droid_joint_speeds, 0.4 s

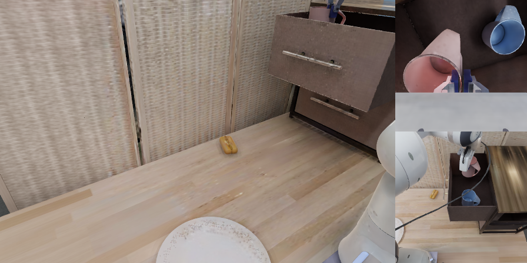R joints -4 -7 -29 -106 -3 100 -59, 437 -295 461, -1 1 -100, -95 30 1, 4. Camera -80 513 567, 72 -46 -52, -53 -85 0

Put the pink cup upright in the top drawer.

[-0.02, 0.04, -0.01, -0.26, 0.02, 0.29, -0.03, 1.00]
